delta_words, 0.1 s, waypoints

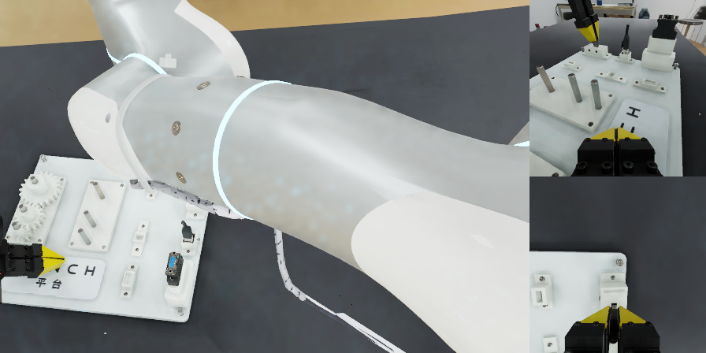R -108 703 430, 12 98 -17, 99 -13 -10, 6. L -309 735 311, 72 66 22, 29 1 -96, 0. Camera 762, 0 85 53, 100 0 0

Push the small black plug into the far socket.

R down 1 away 1 tipaway 0 close 6 L left 1 down 3 near 2 tipaway 0
